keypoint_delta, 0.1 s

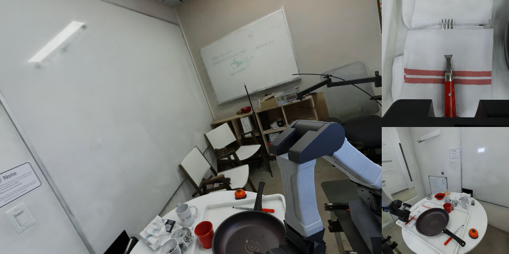R 62 669 386, -46 88 12, 23 -1 97, 14. Camera 709, -7 20 98, 94 35 0

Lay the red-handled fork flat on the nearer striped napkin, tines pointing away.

R498499499498498513492498486
